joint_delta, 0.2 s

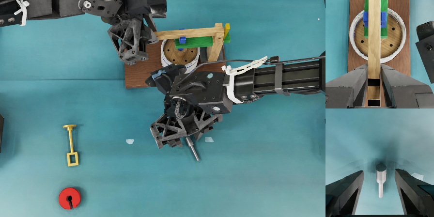R joints -7 29 7 15 62 50, 0 -55 18, -23 -10 -97, 41 -91 -1, 31. L joints 28 9 17 -23 33 39, 195 22 148, 6 -57 -82, -100 -9 -1, 11. Camera -157 4 837, 27 0 -96, 0 -100 0

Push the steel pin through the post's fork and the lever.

R500505502500498499501 L500500500500500500489
